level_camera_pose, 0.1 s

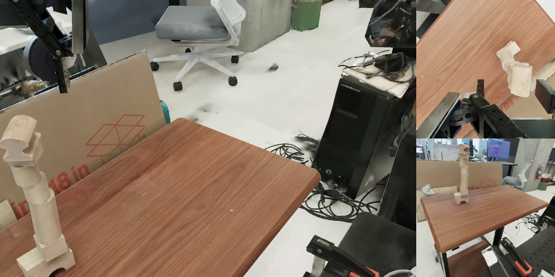R -178 186 375, 0 100 0, -99 0 -13, 64. Camera 481, 0 55 83, 100 0 0
R455546344500600500401500487064

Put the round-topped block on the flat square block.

R455547344500600500401500486063
